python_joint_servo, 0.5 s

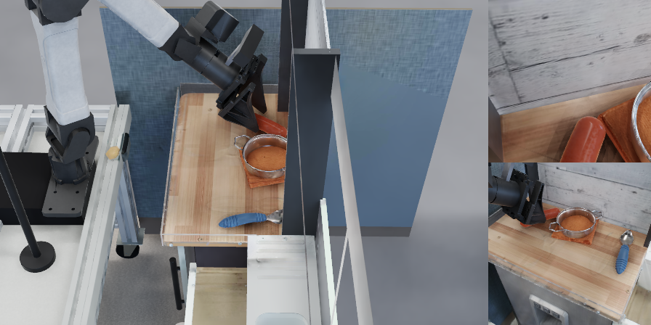R joints 35 95 41 6 41 35, 344 131 20, 79 -24 -56, -28 -96 1, 56. Camera 329 -830 881, -1 70 -72, 100 1 0
arm.servo_j([0.615, 1.656, 0.716, 0.111, 0.710, 0.603])
arm.gripper.move(0.056)

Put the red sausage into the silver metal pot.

arm.servo_j([0.598, 1.677, 0.680, 0.178, 0.672, 0.574])
arm.gripper.move(0.008)
